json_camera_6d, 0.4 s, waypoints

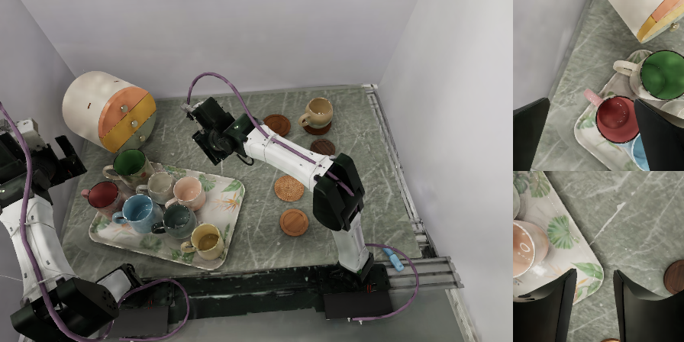R -114 -60 878, -39 -5 92, 70 -66 26, 39. L -509 -6 767, -34 -33 88, 90 -38 20, 91. Camera 909, -2 -50 -87
{"right": {"position": [-0.114, -0.060, 0.878], "rotation": [-0.596, -0.749, -0.289, 0.703, -0.661, 0.263], "gripper": 0.039}, "left": {"position": [-0.509, -0.006, 0.767], "rotation": [-0.266, -0.864, -0.428, 0.904, -0.378, 0.201], "gripper": 0.091}}

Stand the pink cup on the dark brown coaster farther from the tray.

{"right": {"position": [-0.175, -0.016, 0.883], "rotation": [-0.643, -0.712, -0.282, 0.641, -0.702, 0.312], "gripper": 0.039}, "left": {"position": [-0.509, -0.006, 0.767], "rotation": [-0.265, -0.864, -0.428, 0.904, -0.377, 0.202], "gripper": 0.091}}
